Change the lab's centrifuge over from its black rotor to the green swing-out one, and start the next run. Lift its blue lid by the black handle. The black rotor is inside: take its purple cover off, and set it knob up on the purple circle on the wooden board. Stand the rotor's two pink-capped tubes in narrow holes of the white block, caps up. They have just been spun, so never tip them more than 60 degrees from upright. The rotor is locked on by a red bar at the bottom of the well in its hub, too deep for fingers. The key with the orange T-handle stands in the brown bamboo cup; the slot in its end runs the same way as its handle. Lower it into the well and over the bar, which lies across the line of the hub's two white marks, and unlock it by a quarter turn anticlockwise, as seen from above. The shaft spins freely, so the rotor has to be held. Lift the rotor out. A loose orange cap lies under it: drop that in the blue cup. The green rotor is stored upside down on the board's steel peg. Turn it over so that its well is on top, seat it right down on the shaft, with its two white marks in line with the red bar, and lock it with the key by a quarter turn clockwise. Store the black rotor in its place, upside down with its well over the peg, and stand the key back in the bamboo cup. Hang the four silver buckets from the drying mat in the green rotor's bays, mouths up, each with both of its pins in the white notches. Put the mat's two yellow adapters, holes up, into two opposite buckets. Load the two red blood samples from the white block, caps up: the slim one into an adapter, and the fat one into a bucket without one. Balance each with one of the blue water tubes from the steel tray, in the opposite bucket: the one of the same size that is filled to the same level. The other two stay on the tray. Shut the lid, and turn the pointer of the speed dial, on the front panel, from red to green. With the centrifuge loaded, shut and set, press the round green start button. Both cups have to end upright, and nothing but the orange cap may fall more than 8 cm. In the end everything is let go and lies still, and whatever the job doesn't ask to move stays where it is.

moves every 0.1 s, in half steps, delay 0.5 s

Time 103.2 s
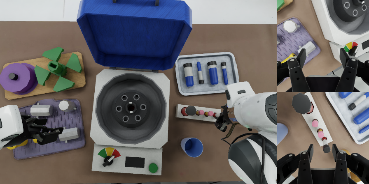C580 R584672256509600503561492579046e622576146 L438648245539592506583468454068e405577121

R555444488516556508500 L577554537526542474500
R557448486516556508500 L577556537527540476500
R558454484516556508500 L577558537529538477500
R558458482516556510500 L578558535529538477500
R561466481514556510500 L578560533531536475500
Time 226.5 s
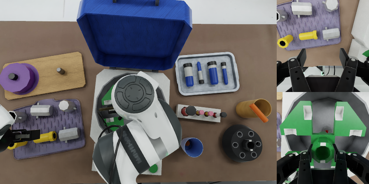C580 R492664259494600500598506518045e565587161 L413647237503600500600497506067e423581117

R510558517499508487490
R507548514501504490490
R499532510502502492490
R497512505
hold
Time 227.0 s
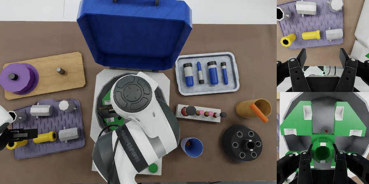C580 R493667260496600499599504516045e563589162 L411647237500600500600500509067e424582118

R501490498
R503488497
R506492493
R508496492
R506498491
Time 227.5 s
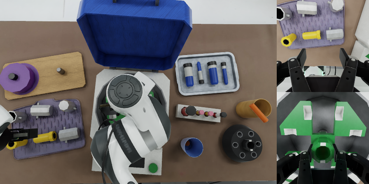C580 R493674262501600500599499514045e560591163 L411647237500600500600500509067e424582118

R506498491
R506498491
R504498491
R504498491
R504500493
R503502495
R502502494
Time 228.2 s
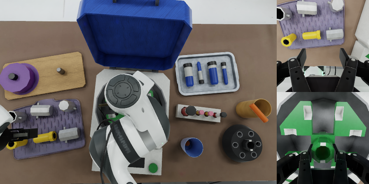C580 R493673262501600501599499514045e560591163 L411647237500600500600500509067e424582118

R499502496
R497502497
R496502499
hold
hold
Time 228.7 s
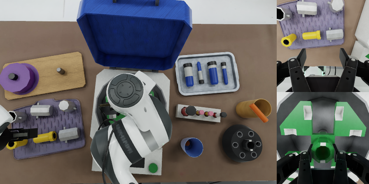C580 R494672262500600500599500514045e560591163 L411647237500600500600500509067e424582118

hold
R499506504
R499512504
R499514502
R499518502
